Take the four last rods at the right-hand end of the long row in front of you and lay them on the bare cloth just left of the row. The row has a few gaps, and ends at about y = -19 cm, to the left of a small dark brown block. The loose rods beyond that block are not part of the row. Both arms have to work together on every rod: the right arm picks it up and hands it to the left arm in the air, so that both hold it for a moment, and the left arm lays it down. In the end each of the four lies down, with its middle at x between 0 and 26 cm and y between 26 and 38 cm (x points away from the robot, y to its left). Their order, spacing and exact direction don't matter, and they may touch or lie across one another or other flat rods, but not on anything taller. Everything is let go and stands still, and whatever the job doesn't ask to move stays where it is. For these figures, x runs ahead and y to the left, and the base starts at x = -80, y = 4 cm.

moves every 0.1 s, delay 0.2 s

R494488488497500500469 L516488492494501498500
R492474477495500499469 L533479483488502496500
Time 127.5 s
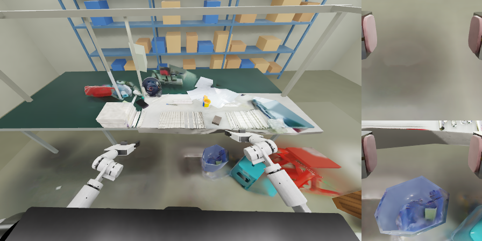C546 R605708413501569573600503496101e613649252 L390728400497570572600503501102e386652239 E500547

R488467474495499500506e519494508 L541469486488503496500
R489467474494499500500e526492513 L539470485488503496500
R494467475494499498500 L540469486488502495500
R490466476495500499500 L539469486488502496500
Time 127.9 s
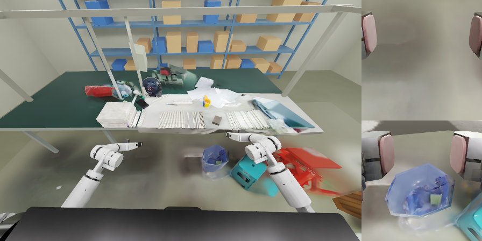C546 R600701402499575566600503497069e615648254 L401720392502581559600498500102e387651248 E500547

R489467475495500499500e510491521 L539469486488503496500
R488467475495499500500e512489525 L539470486488503495500
R491467475495499499500 L539470486488502495500
R490467475494500499500 L539470485488502496500
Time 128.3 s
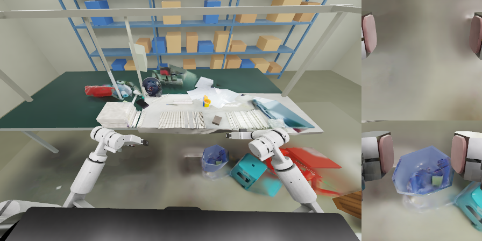C546 R594689390499581558600502498070e618645262 L417709384510590542599490498102e394647266 E500547

R487467475494500499500 L538470485487502496500
R487466476495500500500e489487531 L538470485487502496500
R487467476495499500500e487486531 L538470486488502496500
R489467476495499499500 L538471485488502495500e510471537
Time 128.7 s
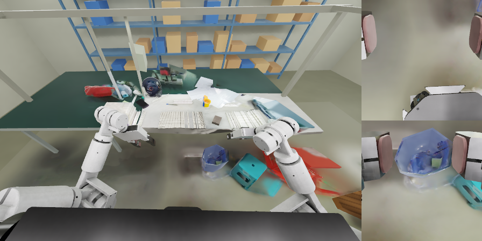C546 R591679379501586551600500498071e615642271 L432698377517595526599484497102e402640283 E500547

R487467475495500500500 L538471484487502495500e505469536
R487467475495500500500 L535472484487503497500
R493479487 L521484492493502499500
R496492499 L509495498e492495506
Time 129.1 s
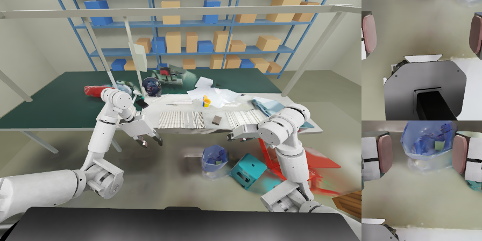C546 R585667367501591542600500499071e607636284 L448687370524597506597476499102e408628298 E500547

R502498501e506498502 L503501498e484501502
R503498501e507498503 L500502498
R504498501 L500501498
R503498501 L501501498
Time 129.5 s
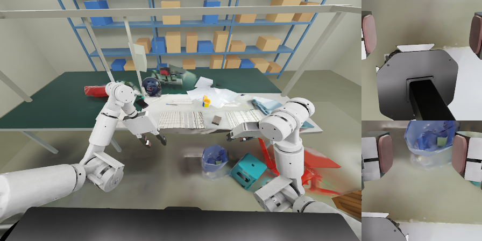C546 R581662364500592540600500500070e600634288 L455682367527596499596473499102e408623304 E500547

R502498501 L502502498e486500502
L502501498e483500503
L497502499
L500501499
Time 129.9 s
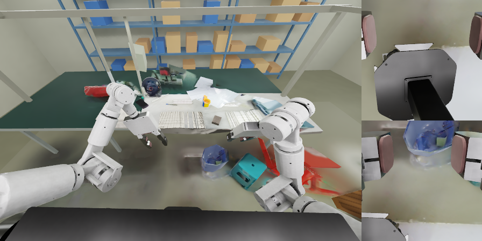C546 R582662364500591541600500499070e601634288 L457682366527596499596473499102e406623304 E500547

L501501498
L501501499e490499502
L501502499e488499502
L499502499
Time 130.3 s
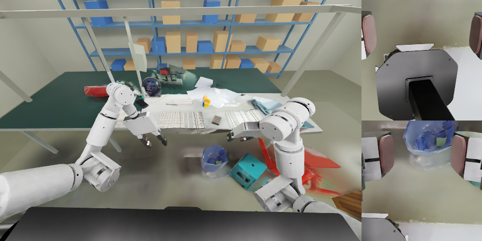C546 R582662364500591541600500499070e601634288 L457682366527596499596473499102e404623304 E500547

L501501498
L501501498
L501501499e492499501
Le491499502
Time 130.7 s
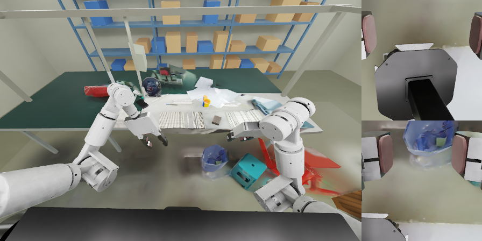C546 R582662364500591541600500499070e601634288 L457682366526596499596474499102e401623305 E500547

L497502500
L498502500
L499502500
hold
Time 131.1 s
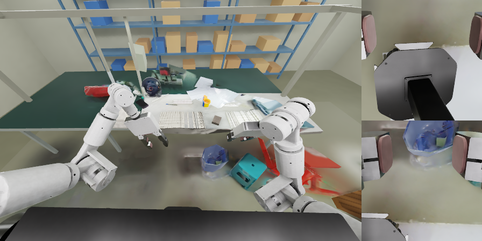C546 R582662364500591541600500499071e601634288 L458682365526596499596474499102e399622305 E500547

B505502500
B510503500
B514504500
B518506500
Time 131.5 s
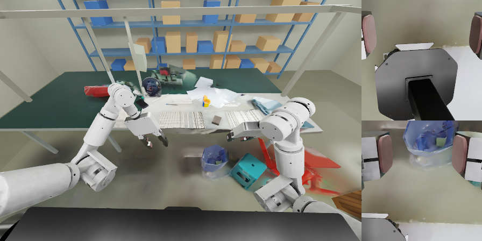C546 R582662364500591541600500499070e601634288 L458682365526597499597474499102e399622306 E500547

B519506500
B519507499
B519507500
B519507500
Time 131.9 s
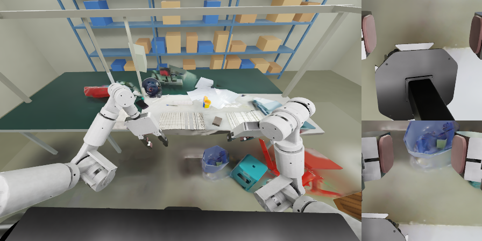C547 R587661365501591541600500498069e605633289 L463682367526597499596474498102e404622308 E500547

B519506500
B520506500
B520506500
B520507500
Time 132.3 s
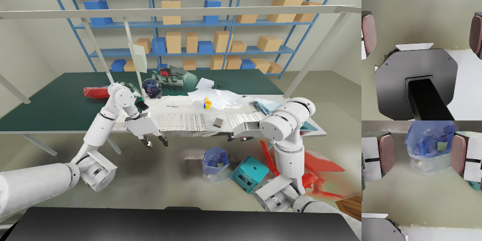C546 R582656366501591541600500498070e600628289 L458676368526597499596474498102e399617309 E500547

B519507500
B519507500
B519507500
B519506500
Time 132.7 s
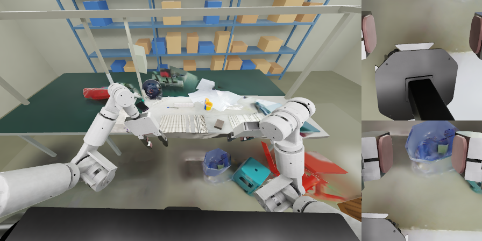C546 R586661362501591541600500498071e604633286 L462681364526597499596474498102e403621305 E500547

B519506500
B519506500
B519506500
B519507500
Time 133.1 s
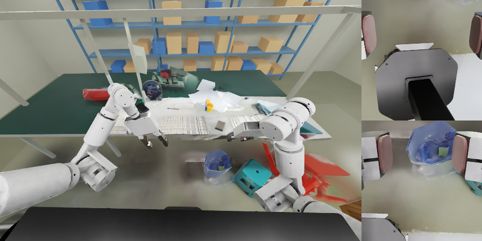C547 R587662363501591541600500498071e605634287 L463682365526597499596474498102e404623306 E500547

B519507500
B520507500
B520507500
B520506500
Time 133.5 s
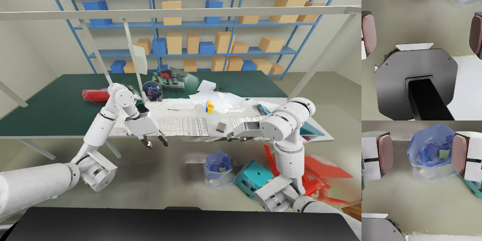C547 R582661360501591541600500497070e600633283 L458681363526597499596474497102e399621304 E500547

B519506500
B519506500
B519507500
B519507500
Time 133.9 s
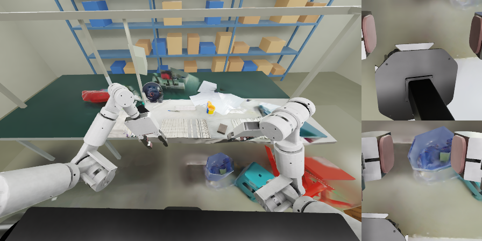C546 R583661362501591541600500498069e600633285 L458681364526597499596474497102e399622305 E500547

B519507500
B519507500
B519506500
B519506500
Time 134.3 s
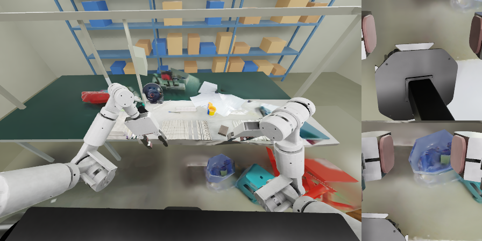C547 R583659362501591541600500498070e601631286 L459680364526597499596474498102e400620304 E500547

B520506500
B520507500
B520507500
B519507500
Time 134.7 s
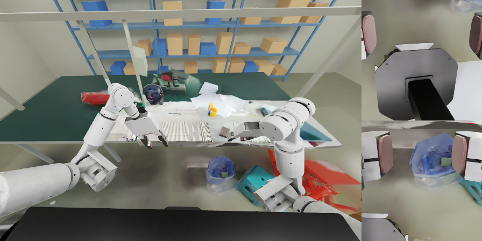C546 R583661363501591541600500498071e601633286 L459681365526597499596474498102e400622305 E500547

B519507500
B519506500
B519506500
B519506500
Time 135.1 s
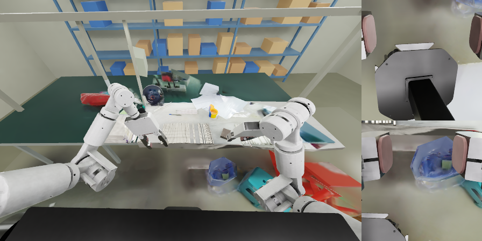C547 R584662359501591541600500498071e602634283 L460682362526597499596474498102e401622303 E500547

B519506500
B519507500
B519507500
B520507500
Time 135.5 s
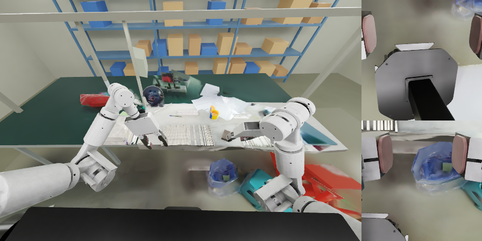C546 R586658361501591541600500497071e604630285 L462678364526597499596474497102e403619305 E500547

B520507500
B520506500
B519506500
B519506500
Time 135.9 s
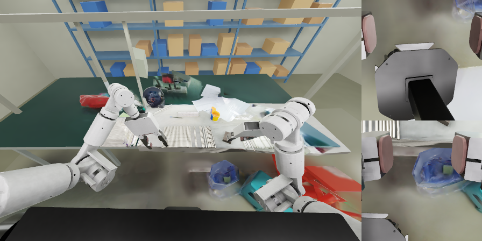C545 R584658367501591541600500499069e603630290 L460678368526597499596474498102e401619309 E500547

B519507500
B519507500
B519507500
B519507500
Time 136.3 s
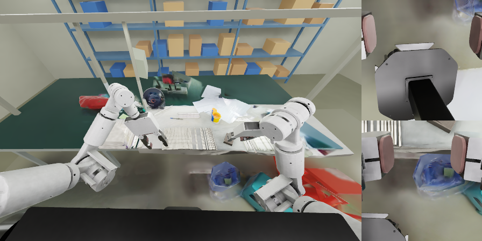C547 R583660364500591541600500499069e602632288 L459680365526597499597474499102e401620305 E500547

B519506500
B519506500
B520506500
B520506500
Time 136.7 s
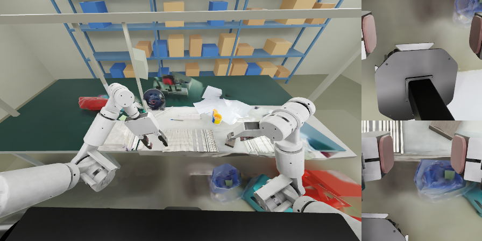C547 R584661362501591541600500498070e602633286 L460681364526597499596474498102e401622305 E500547

B520507500
B519507500
B519507500
B519507500
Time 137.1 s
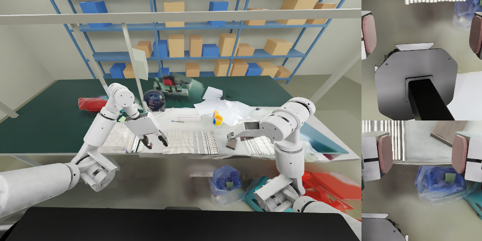C547 R585661361501591541600500499071e603633285 L460682363526597499596474498102e402622304 E500547

B519506500
B519506500
B519506500
B519507500
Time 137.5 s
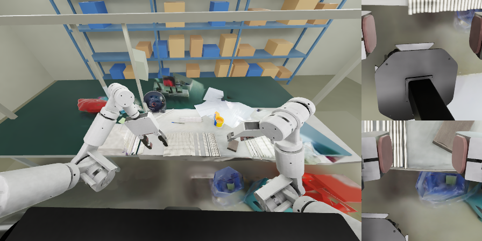C547 R583659361501591541600500498071e601631285 L459680364526597499596474498102e400620304 E500547

B519507500
B520507500
B520507500
B520506500
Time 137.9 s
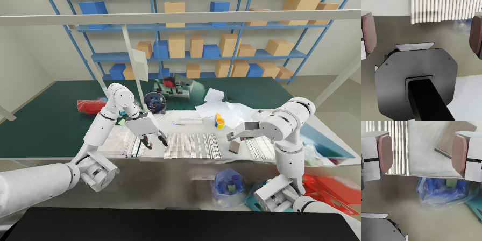C547 R584660362500591541600500499070e602632286 L459681363526597499597474499102e401621303 E500547

B519506500
B519506500
B519507500
B519507500
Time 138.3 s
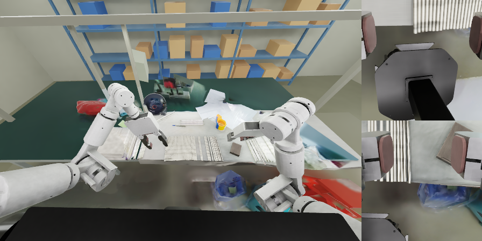C547 R583660362501591541600500498069e601632286 L459680364526597499596474498102e400621305 E500547

B519507500
B520507500
B519506500
B520506500
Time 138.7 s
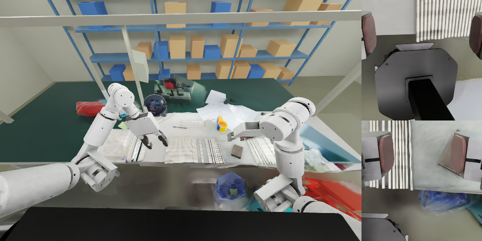C547 R585661361501591541600500498069e602633285 L460682364526597499596474497102e401622305 E500547

B519506500
B519507500
B519507500
B519507500
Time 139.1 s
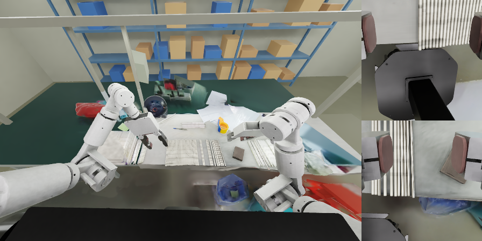C547 R587661362501591541600500498071e605633286 L463681364526597499596474498102e404621304 E500547

B520507500
B520506500
B520506500
B519506500
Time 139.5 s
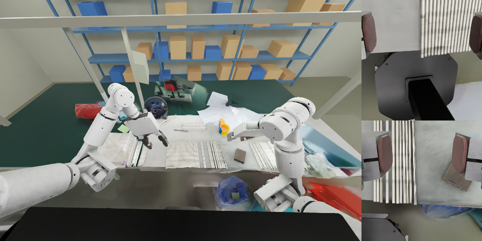C546 R582660362501591541600500498071e600632286 L458680365526597499596474497102e399621305 E500547

B519507500
B519507500
B519507500
B515505500
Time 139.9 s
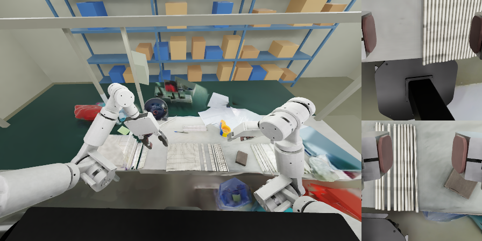C546 R582658364501591541600500498070e600630287 L458678366526597499596474497102e399619307 E500547

B510503500
B505502500
hold
hold
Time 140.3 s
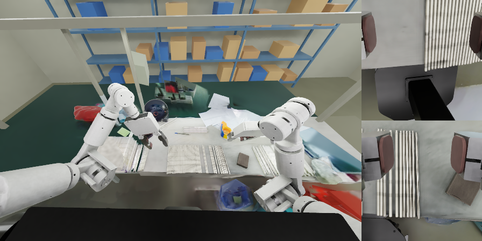C546 R589658361501591541600500498069e606630284 L465678364526597499596474497102e405619304 E500547

hold
hold
hold
hold
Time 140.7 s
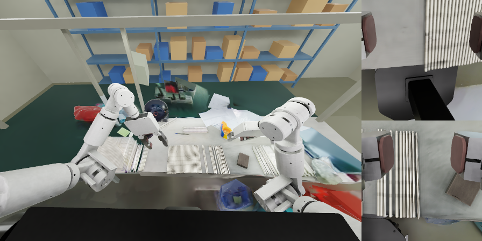C547 R589662363501591541600500498070e608634287 L465683365526597499596474498102e406623306 E500547

hold
hold
hold
hold
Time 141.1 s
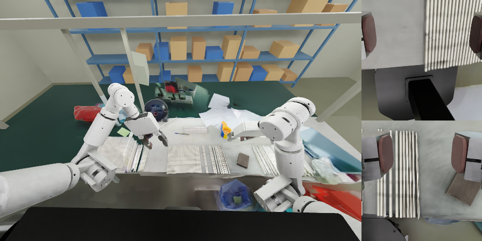C547 R589662363501591541600500498071e608634287 L465683365526597499596474498102e406623306 E500547

hold
hold
hold
hold
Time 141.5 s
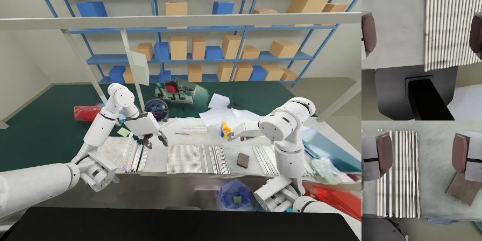C547 R589662363501591541600500498071e608634287 L465683365526597499596474498102e406623306 E500547

hold
hold
hold
hold
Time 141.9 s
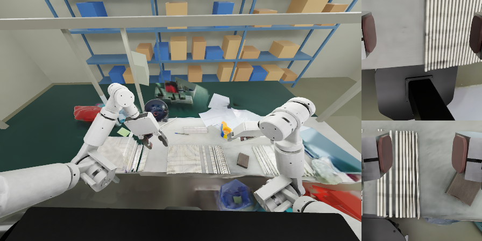C547 R589662363501591541600500498070e608634287 L465683365526597499596474498102e406623306 E500547

hold
hold
hold
hold
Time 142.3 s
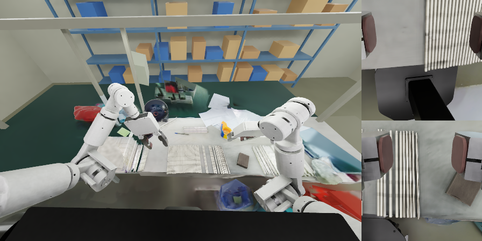C547 R589662363501591541600500498071e608634287 L465683365526597499596474498102e406623306 E500547

hold
hold
hold
hold
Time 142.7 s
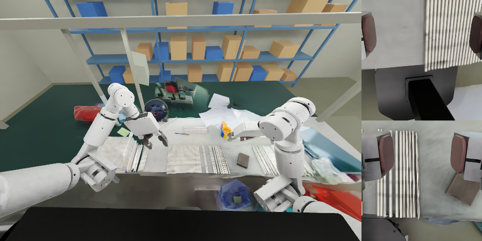C547 R589662363501591541600500498070e608634287 L465683365526597499596474498102e406623306 E500547

hold
hold
hold
hold
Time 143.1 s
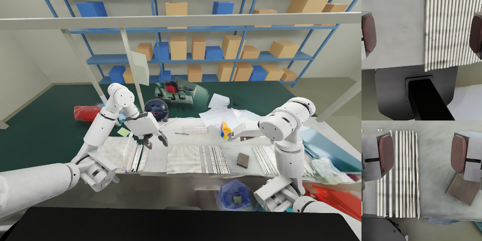C547 R589662363501591541600500498070e608634287 L465683365526597499596474498102e406623306 E500547

hold
hold
hold
hold
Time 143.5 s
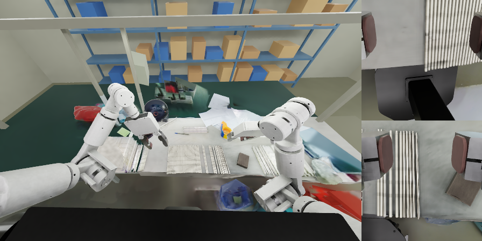C547 R589662363501591541600500498071e608634287 L465683365526597499596474498102e406623306 E500547

hold
hold
hold
hold
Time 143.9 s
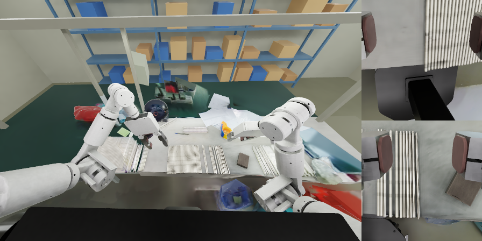C547 R589662363501591541600500498071e608634287 L465683365526597499596474498102e406623306 E500547

hold
hold
hold
hold
